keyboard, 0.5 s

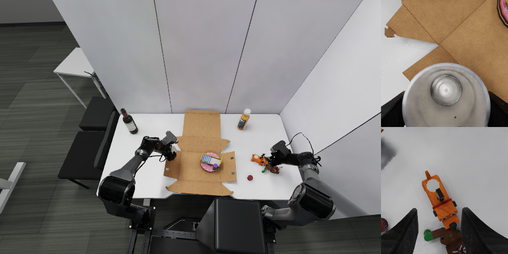R 430 881 374, -29 84 45, 84 0 55, 41. L -126 876 404, 26 93 24, 67 1 -74, 72. Camera 1022, -1 84 55, 100 1 0

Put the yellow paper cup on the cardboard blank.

L> d53 f2 w13 e12 x4
